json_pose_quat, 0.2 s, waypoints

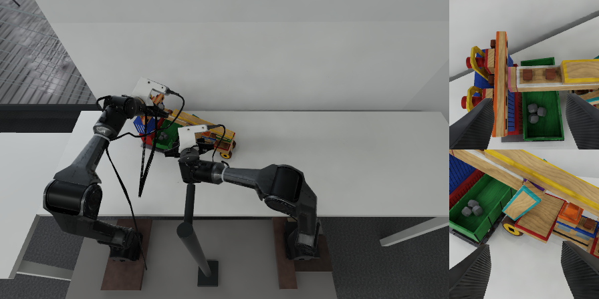R 306 87 186, 79 16 -59, 19 -98 0, 60. L 416 217 256, 68 -11 -73, -32 -93 -16, 59. Camera -175 -37 889, 54 0 -84, 0 -100 0
{"right": {"position": [0.306, 0.087, 0.186], "rotation": [0.044, -0.887, -0.087, -0.452], "gripper": 0.060}, "left": {"position": [0.416, 0.217, 0.256], "rotation": [0.016, -0.912, 0.182, -0.368], "gripper": 0.059}}

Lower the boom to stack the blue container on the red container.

{"right": {"position": [0.305, 0.085, 0.185], "rotation": [0.041, -0.887, -0.091, -0.451]}, "left": {"position": [0.415, 0.217, 0.257], "rotation": [0.015, -0.912, 0.182, -0.367], "gripper": 0.060}}
